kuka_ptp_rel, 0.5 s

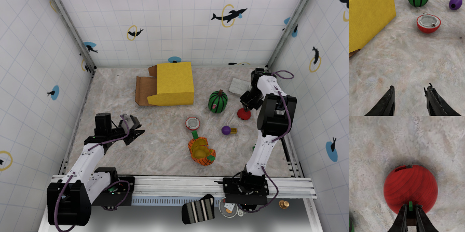R joints -7 120 93 -64 0 36, 391 -365 58, -1 0 -100, -70 -71 0, 9. L joints -1 54 23 -17 48 37, 233 181 131, 46 -73 -50, -84 -54 1, 32. Camera -165 -14 946, 50 4 -87, 2 -100 -3

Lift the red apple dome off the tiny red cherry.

R: PTP_REL {A1 -0.07, A2 0.06, A3 0.02, A4 0.00, A5 0.00, A6 -0.07}
R: GRIP(0.0)
